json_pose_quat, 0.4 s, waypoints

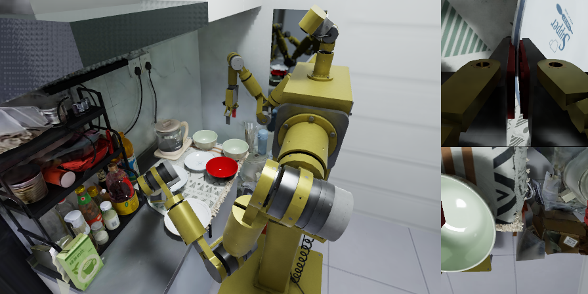R 416 -425 171, 0 1 -100, -2 -100 -1, 83. L 508 144 87, 31 -59 -75, 36 -65 67, 2. Camera 9 740 830, 31 -76 -56, -93 -38 0
{"right": {"position": [0.416, -0.425, 0.171], "rotation": [0.006, -1.000, 0.011, -0.002], "gripper": 0.083}, "left": {"position": [0.508, 0.144, 0.087], "rotation": [0.347, 0.906, 0.229, 0.081], "gripper": 0.002}}

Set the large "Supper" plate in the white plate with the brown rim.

{"right": {"rotation": [0.005, -1.000, 0.012, -0.002]}, "left": {"position": [0.401, 0.249, 0.100], "rotation": [0.350, 0.937, 0.007, -0.002], "gripper": 0.000}}
